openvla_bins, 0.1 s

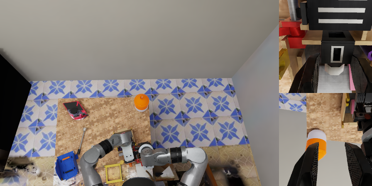R 21 248 936, -10 -7 99, -98 18 -9, 29. L -73 298 1068, -1 43 90, -96 24 -13, 32. Camera 1146, 2 -44 -90

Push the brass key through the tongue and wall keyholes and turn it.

128 128 128 128 128 128 88 128 129 128 128 129 128 0
